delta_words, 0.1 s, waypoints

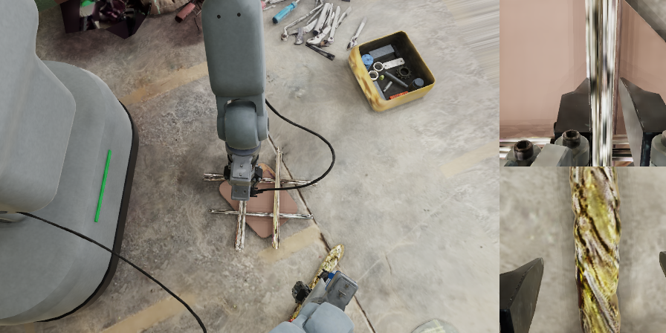R 153 916 -24, 12 98 17, 82 0 -58, 65. L -17 935 232, -1 98 -21, -100 0 6, 16. Camera 979, 0 95 31, 100 0 0

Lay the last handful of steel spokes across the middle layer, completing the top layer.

R down 10 ccw 1 open 1 L right 0 tipaway 0 open 20
